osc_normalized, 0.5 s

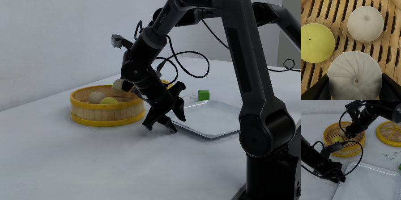R 492 40 84, 35 34 -87, 69 -72 -1, 47. L 290 99 25, -15 -60 -79, 27 74 -62, 30. Camera -192 984 387, 51 -81 -29, -85 -53 0

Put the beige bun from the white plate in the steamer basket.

[0.012, 0.005, -0.129, 0.004, 0.002, -0.001, 0.16, -0.036, -0.090, -0.006, 0.000, 0.000, 0.000, 0.42]
